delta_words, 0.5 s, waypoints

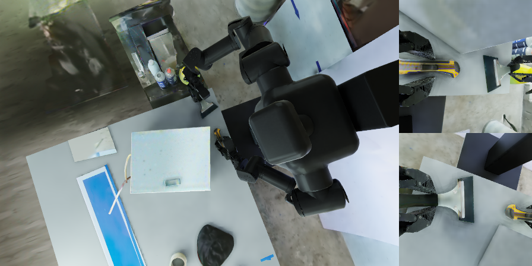R 8 1319 325, 20 94 -27, -80 0 -60, 28. L 133 1331 77, -29 79 54, 89 0 46, 38. Camera 1345, 0 100 9, 100 0 0

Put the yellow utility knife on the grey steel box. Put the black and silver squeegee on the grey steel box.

R left 3 up 48 near 5 tipaway 0 close 28 L left 2 up 46 near 1 cw 1 close 38
